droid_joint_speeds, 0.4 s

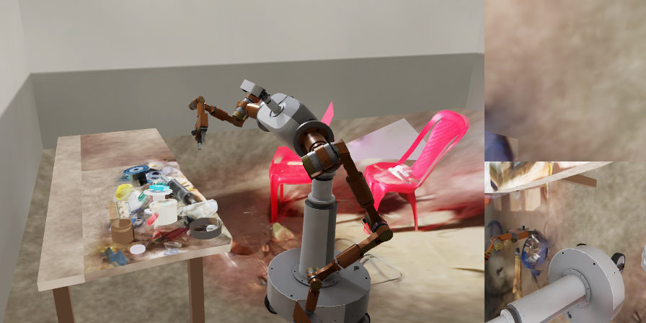R joints 94 -36 -20 -122 114 93 28, 500 -483 172, 18 68 -71, 5 -73 -69, 84. L joints 72 98 -93 -83 9 45 -15, 329 451 -430, 16 -2 -99, -2 -100 1, 84. Camera 1032 1697 884, -31 -89 -34, -94 33 0

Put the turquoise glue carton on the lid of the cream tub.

[0.18, 0.66, -0.45, -0.01, -0.02, -0.58, 0.44, 0.07, 0.00, 0.00, 0.00, 0.00, 0.00, 0.00, 0.00, 0.00]
